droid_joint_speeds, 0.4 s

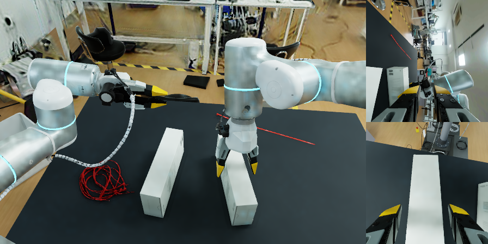R joints -111 41 -9 91 -64 5 -57, 713 -64 93, -35 -9 -93, -23 97 -1, 99. L joints 62 70 16 82 28 22 -82, 819 176 280, 10 -99 -13, 1 -13 99, 26. Camera 164 22 792, 73 11 -67, 14 -99 0

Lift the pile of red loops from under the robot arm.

[-0.03, 0.05, 0.10, 0.02, 0.01, -0.08, 0.01, 0.28, 0.00, 0.00, 0.00, 0.00, 0.00, 0.00, 0.00, 0.82]
